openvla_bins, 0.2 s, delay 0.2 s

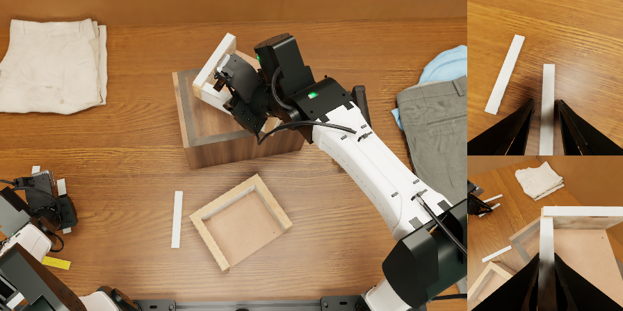R -4 -102 762, -58 -8 81, 50 -82 28, 18. L -400 113 913, -13 -21 97, 96 -26 8, 38. Camera 907, -1 -35 -94

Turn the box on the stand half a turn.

123 115 130 130 140 169 0 127 128 128 128 128 128 101
